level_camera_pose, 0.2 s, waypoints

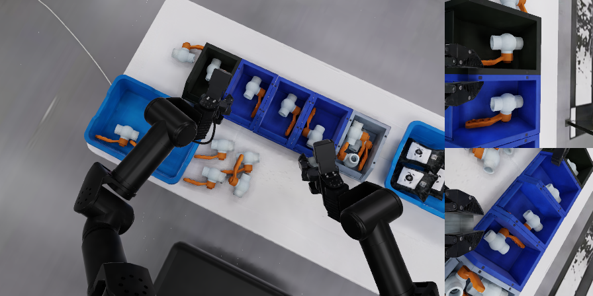R 250 1291 223, -9 82 56, 97 -5 23, 28. L 5 1343 418, 25 82 52, 90 0 -43, 23. Camera 1410, 0 98 19, 100 0 0
R562823306491582556597495523028 L501836355525582552590500457023

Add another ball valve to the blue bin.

R565810310499578563600496507000 L501836354525582551590500457000
